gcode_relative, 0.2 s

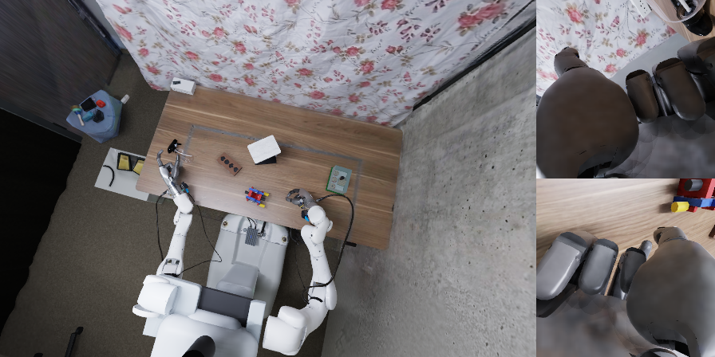R 476 -145 100, -22 74 -63, -69 34 64, 10, tips -23 -160 231, -22 -177 230, 0 -139 141, 17 -145 132, 34 -150 121. L 537 501 142, 100 -9 -2, 9 99 -9, 83, tips -53 123 236, -54 222 233, -8 139 139, 10 147 132, 30 150 125. Camera 310 -83 1305, 19 5 -98, 25 -97 0

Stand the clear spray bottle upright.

T1 G91 G1 X0.0 Y0.0 Z0.0 A0.0 B0.0 C0.0 S10.2
T2 G91 G1 X0.9 Y1.0 Z0.1 A2.8 B1.7 C-1.9 S85.7
